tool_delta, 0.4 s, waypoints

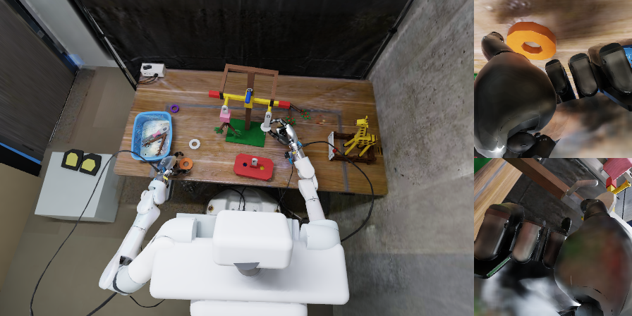R 157 1062 580, -96 -9 27, -27 -2 -96, 26, tips -27 -143 238, -26 -179 240, -7 -144 142, 13 -145 137, 32 -150 128. L -289 1227 444, 45 87 22, -44 0 90, 86, tips -45 122 233, -46 222 234, -12 152 144, 5 158 133, 24 163 123. Camera 1254, 0 93 36, 100 0 0

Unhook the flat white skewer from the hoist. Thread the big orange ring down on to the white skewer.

R498502521499500500474t503493497i502510496 L509500519500500500461t503509501i503491501
